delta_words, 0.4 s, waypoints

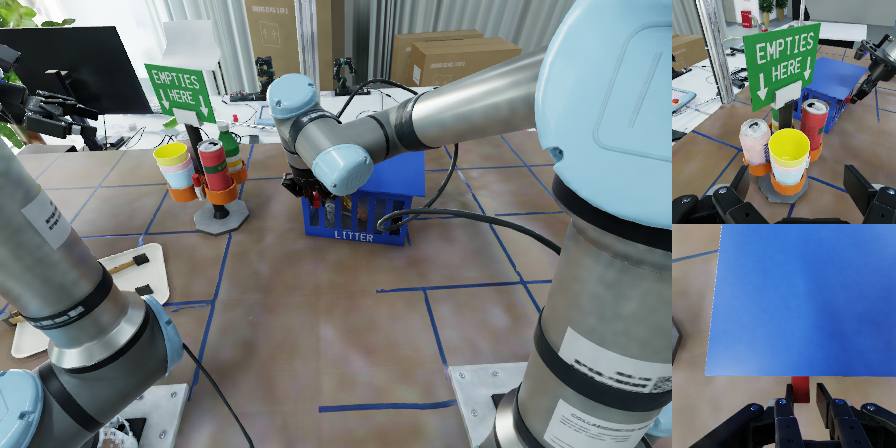R -50 489 600, 6 94 34, 98 0 -18, 26. L -499 314 650, 78 51 37, 44 -2 -90, 84. Camera 651, -1 68 73, 100 2 0

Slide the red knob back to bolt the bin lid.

R up 30 near 11 tipaway 0 open 20 L right 0 tipaway 0 open 1
